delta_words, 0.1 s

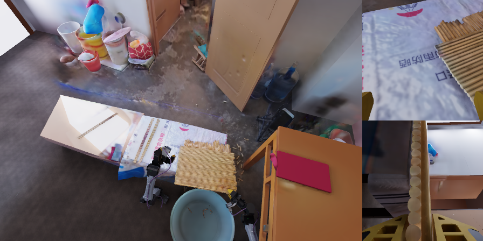R 366 1439 259, -68 0 73, 0 -100 0, 17. L -102 1347 539, 45 53 72, 84 2 -54, 93. Camera 1772, 0 85 53, 100 0 0

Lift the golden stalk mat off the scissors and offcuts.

R right 5 away 6 cw 2 close 17 L right 0
